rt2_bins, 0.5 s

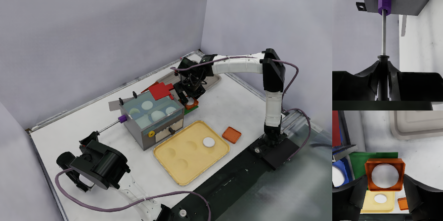R 366 -121 119, 39 1 -92, -2 -100 -2, 72. L 458 336 108, 52 -86 -3, -8 -1 -100, 18. Camera -154 415 903, 52 -39 -76, -61 -80 0

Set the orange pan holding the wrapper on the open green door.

0 127 128 135 128 128 128 5 128 128 128 128 128 128 254
